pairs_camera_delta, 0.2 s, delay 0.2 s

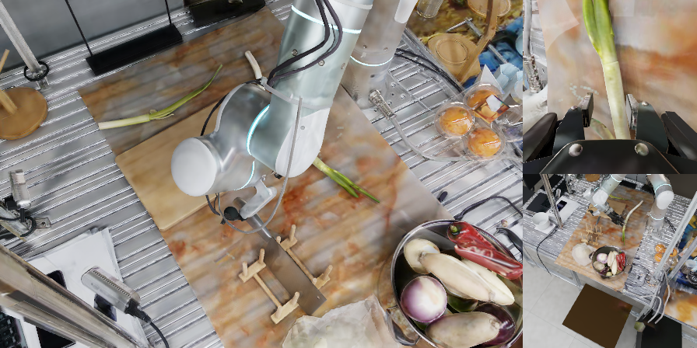R 118 -45 1087, 54 -7 84, -64 61 47, 39. Camera 990, 2 -45 -89

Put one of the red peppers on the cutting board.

position x=-15 y=+3 z=-24 rotation rx=+0.0 ry=-0.3 rz=+0.0 grip=+13
